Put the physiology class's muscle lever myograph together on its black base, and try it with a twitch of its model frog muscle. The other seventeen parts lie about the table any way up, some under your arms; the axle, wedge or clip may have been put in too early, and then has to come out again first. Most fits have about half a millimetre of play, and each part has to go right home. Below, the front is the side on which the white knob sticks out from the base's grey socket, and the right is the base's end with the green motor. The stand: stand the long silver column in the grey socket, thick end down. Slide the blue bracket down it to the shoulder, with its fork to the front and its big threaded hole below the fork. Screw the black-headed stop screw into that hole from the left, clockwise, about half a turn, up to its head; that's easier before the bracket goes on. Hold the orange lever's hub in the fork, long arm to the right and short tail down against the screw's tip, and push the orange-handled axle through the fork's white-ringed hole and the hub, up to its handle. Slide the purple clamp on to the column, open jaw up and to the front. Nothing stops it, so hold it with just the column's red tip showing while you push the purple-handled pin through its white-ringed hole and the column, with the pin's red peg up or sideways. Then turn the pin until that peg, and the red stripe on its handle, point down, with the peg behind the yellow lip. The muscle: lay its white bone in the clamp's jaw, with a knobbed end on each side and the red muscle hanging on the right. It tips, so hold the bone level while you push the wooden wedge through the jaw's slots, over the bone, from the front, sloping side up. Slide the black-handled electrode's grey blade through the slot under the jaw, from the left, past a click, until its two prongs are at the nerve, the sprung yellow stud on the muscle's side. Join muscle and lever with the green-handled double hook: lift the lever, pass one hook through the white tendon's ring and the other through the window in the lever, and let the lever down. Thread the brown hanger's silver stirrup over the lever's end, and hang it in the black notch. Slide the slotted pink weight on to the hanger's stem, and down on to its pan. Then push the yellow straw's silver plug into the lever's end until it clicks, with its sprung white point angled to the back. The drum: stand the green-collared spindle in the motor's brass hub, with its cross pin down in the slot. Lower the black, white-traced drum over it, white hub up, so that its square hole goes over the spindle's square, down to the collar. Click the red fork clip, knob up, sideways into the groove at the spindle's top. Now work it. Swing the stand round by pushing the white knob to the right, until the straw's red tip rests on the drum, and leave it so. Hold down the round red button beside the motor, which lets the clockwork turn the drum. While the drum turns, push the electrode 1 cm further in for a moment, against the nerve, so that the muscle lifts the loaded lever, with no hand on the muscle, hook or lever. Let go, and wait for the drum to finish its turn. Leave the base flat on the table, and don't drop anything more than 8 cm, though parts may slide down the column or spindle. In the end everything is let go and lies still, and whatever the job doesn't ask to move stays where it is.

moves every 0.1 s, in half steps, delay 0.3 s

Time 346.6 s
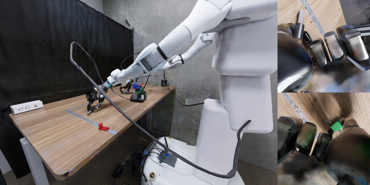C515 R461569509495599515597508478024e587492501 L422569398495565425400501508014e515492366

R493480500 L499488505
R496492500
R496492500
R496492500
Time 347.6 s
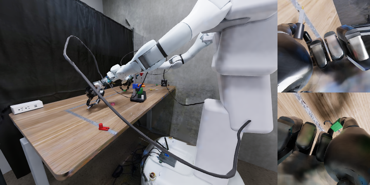C515 R461562508494599515597509478024e589491503 L422562399494566425400501508014e514490363

hold
R515476510496498500490 L501498483509500495490
R531452516489496502490 L504496467517502490490
R537436527487496505490 L499490456521502488490
R525456515491496505490 L500492477514502492490
R529462513492496502490 L499492482515502493490
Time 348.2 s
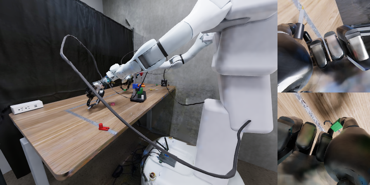C515 R463557510493599511597509479024e592491506 L423562396497570429400505508014e514489359

R539456511489494502490 L503496482520502490490
R547444523489494504490 L499492468522500489490
R531460516493496504490 L496492481516502495490
R536468513494494501490 L497494488514502496490
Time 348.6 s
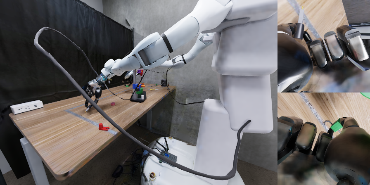C515 R470548513491600503598510481024e600491513 L423562391503578438401511510014e514486349

R550464510491492501490 L505496492519502493490
R558456523490494503490 L501492483523500491490e504474456
R537470515495496503490 L497492488516500495490e502478468
R545478513496494500490 L498492492515500498490
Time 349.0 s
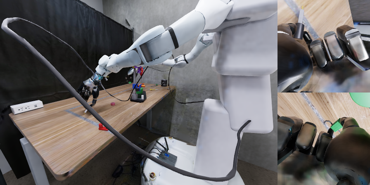C515 R478540516489599497598510484024e608490518 L424561388507586449402515513014e515483341

R559478509496490500490 L505496504520500495490
R569474522496490500490 L500492493522500494490
R547484512497492499490 L497494495514500496490
R549494512500492500490 L497496495515498498490
